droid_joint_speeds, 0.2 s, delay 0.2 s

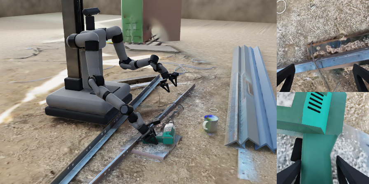R joints -7 11 15 -65 -16 18 -38, 559 -328 44, 67 21 -72, 32 -95 2, 46. L joints -7 18 -16 -116 -23 83 -29, 525 192 197, 49 3 -87, -37 -90 -24, 88. Camera 950 -1722 877, -32 88 -34, 94 34 0

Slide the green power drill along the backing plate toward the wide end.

[0.01, 0.00, -0.01, -0.04, 0.00, 0.03, 0.00, 0.98, 0.00, 0.00, 0.00, 0.00, 0.00, 0.00, 0.00, 0.01]
